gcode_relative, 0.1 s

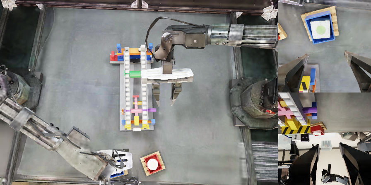R -45 -96 156, -61 -4 -79, 7 -100 0, 36. L -219 72 75, 6 -2 -100, -11 99 -3, 69. Camera -209 -11 784, 29 0 -96, 3 -100 1

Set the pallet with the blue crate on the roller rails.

T2 G91 G1 X-3.6 Y-1.2 Z-1.4 A0.3 B0.5 C1.3 S70.1
